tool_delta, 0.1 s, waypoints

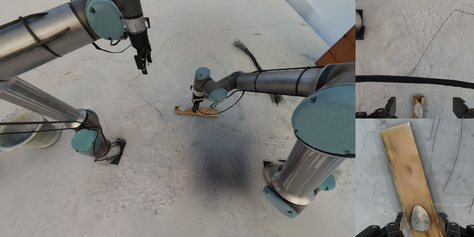R 113 702 483, 0 100 0, -39 0 -92, 56. L -165 384 520, 0 100 0, 13 0 99, 87. Camera 747, -3 87 50, 100 3 0

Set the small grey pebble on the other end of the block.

R501497483501500502499 L501500499500500500501
